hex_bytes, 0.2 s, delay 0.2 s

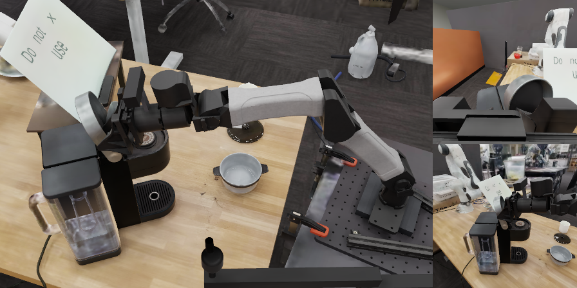R -240 685 642, -98 18 1, 1 0 100, 49. Camera 1050, 0 74 67, 100 0 0

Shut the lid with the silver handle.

7F585781B7F47FE7FFFFF
